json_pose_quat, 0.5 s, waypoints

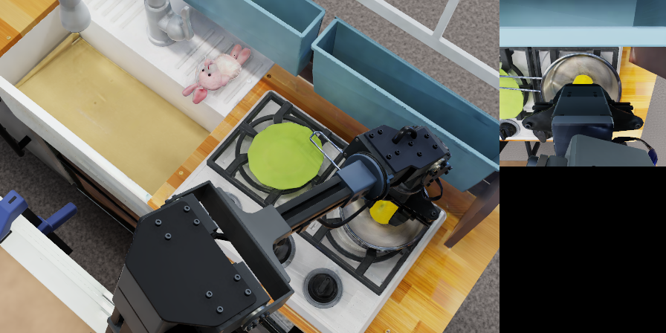R 362 -94 58, 1 0 -100, 2 -100 0, 27. Camera 79 -118 753, 29 24 -93, 64 -77 0
{"arm": {"position": [0.362, -0.094, 0.058], "rotation": [0.002, -1.000, -0.009, -0.003], "gripper": 0.027}}

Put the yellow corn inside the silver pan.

{"arm": {"position": [0.361, -0.092, 0.052], "rotation": [-0.001, -1.000, -0.013, 0.004], "gripper": 0.000}}
